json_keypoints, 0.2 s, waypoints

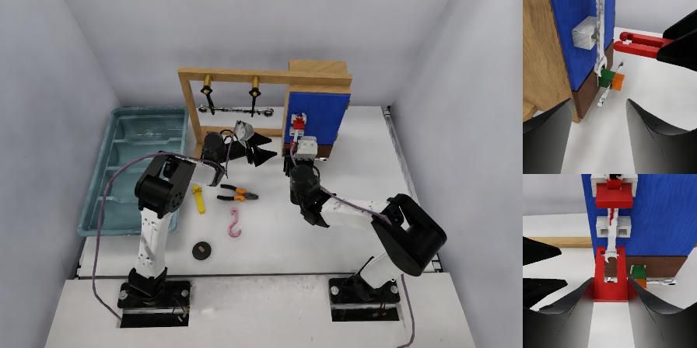R 381 -121 186, 100 -5 -8, -5 -100 0, 34. L 438 -43 146, 28 -96 9, -96 -28 2, 56. Camera -167 10 942, 53 -2 -85, -2 -100 1
{"right": {"points": [261.3, -115.5, 195.2, 382.1, -94.2, 186.2, 379.6, -147.9, 186.0]}, "left": {"points": [404.9, 71.5, 135.5, 401.9, -53.9, 147.0, 475.1, -32.6, 145.4]}}

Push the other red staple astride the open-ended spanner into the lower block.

{"right": {"points": [264.0, -116.8, 195.9, 384.1, -113.5, 186.8, 382.9, -133.4, 186.8]}, "left": {"points": [407.8, 72.6, 131.5, 404.1, -52.9, 142.5, 478.3, -31.5, 141.1]}}
